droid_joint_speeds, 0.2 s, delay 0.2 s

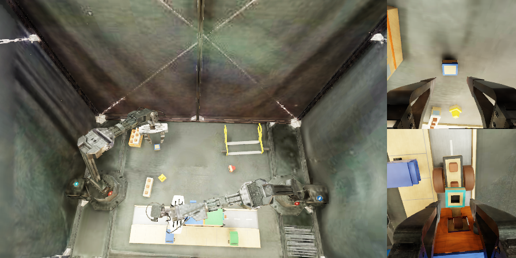R joints 13 41 -43 -3 85 16, -126 84 119, 3 11 -99, 100 -4 3, 39. L joints 55 16 15 -12 70 -39, 265 231 61, -25 -5 -97, 16 -99 1, 50. Camera -224 7 1240, 44 1 -90, 3 -100 0

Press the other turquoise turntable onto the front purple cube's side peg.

[0.00, 0.00, 0.20, -0.01, -0.17, 0.00, 0.28, 0.00, 0.00, 0.00, 0.00, 0.00, 0.00, 0.08]
